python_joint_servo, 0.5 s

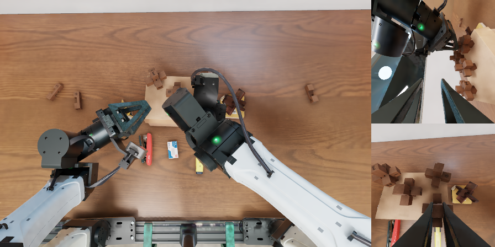R joints 45 94 65 -29 28 37, 341 -35 159, 67 -2 -74, -3 -100 0, 17. L joints -4 82 18 69 56 90, 304 102 232, 53 -85 5, 11 1 -99, 35. Camera 145 4 705, 25 1 -97, 0 -100 -1
right.servo_j([0.782, 1.636, 1.131, -0.513, 0.495, 0.652])
right.gripper.move(0.017)
left.servo_j([-0.070, 1.436, 0.318, 1.211, 0.980, 1.574])
left.gripper.move(0.035)

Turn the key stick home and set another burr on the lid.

right.servo_j([0.781, 1.591, 1.125, -0.515, 0.491, 0.648])
right.gripper.move(0.044)
left.gripper.move(0.036)
